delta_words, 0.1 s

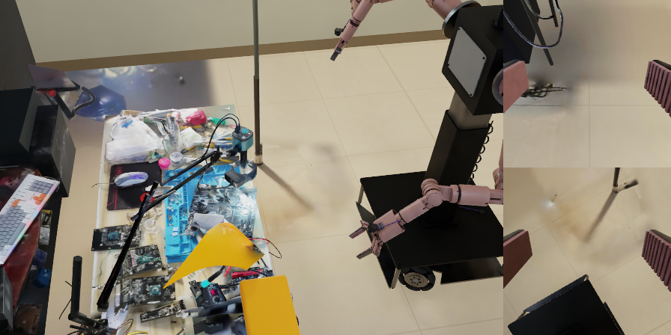R 360 1250 2010, -34 93 14, 37 0 93, 81. L 362 1519 1173, -74 67 -11, -15 -1 99, 81. Base. Camera 1512, 0 69 72, 100 0 0

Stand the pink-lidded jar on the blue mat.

R right 0 tipaway 0 L right 0 tipaway 0 B502500502
